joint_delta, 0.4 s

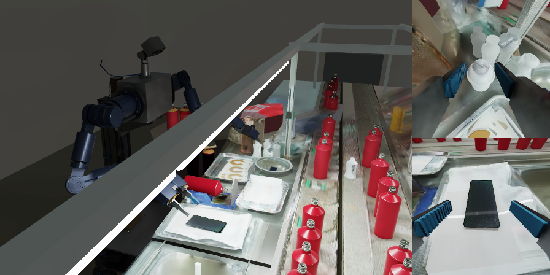R joints 91 -59 50 119 -22 -64 -119, 433 -436 74, 83 -5 -56, -7 -100 -2, 89. L joints -118 -106 138 -80 41 116 -86, 533 354 117, 43 61 -66, 82 -58 1, 44. Camera 950 -1677 881, -32 88 -34, 94 34 0

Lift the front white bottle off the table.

R500500500500500500500499 L504509493502494484498495
